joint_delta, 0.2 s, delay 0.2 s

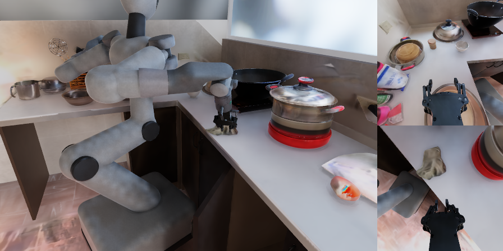R joints -80 24 77 -126 23 23 72, 137 -444 97, 45 27 -85, 55 -84 3, 25. L joints 60 34 -79 -125 -39 41 -61, 254 445 191, 76 -26 -60, -34 -94 -2, 70. Camera -516 -1011 501, 57 71 -42, 78 -63 0

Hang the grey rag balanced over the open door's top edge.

R505541488489492503495501
